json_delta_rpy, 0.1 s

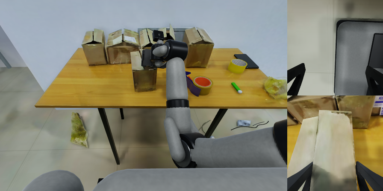R 651 27 138, 77 28 -58, 18 -96 -23, 59. L 172 239 -340, 15 1 -99, 1 -100 0, 89. Base. Camera 63 58 481, 72 -1 -69, -1 -100 0

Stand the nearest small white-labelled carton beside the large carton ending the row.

{"right": {"position": {"x": 0.6, "y": -0.8, "z": 1.0}, "grip": 0.60}}
